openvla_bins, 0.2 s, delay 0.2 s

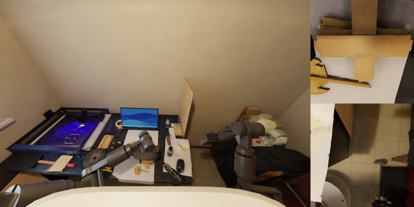R 369 287 709, 0 56 83, 100 0 -1, 94. L -61 437 763, 1 81 59, 100 -3 2, 94. Base. Camera 828, 0 -81 -58

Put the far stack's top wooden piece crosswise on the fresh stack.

128 128 128 128 128 128 254 124 119 122 129 126 129 255 128 128 128
